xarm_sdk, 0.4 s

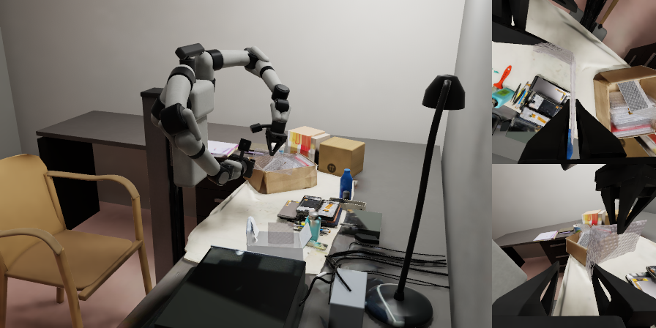R 215 20 206, -11 99 -10, 97 9 -21, 50. L 303 93 229, -19 -11 -98, -51 86 0, 9. Camera 832 -1654 846, -32 88 -34, 94 34 0
right.set_servo_cartesian([215.2, 20.5, 205.6, -116.2, -76.7, 31.8])
right.set_gripper_position(475)
left.set_servo_cartesian([302.6, 92.8, 229.1, -179.9, -12.5, -149.0])
left.set_gripper_position(89)

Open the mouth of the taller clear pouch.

right.set_servo_cartesian([221.6, 15.2, 205.9, -142.6, -78.1, 47.8])
right.set_gripper_position(473)
left.set_servo_cartesian([301.8, 102.3, 227.5, -179.9, -11.8, -132.1])
left.set_gripper_position(0)
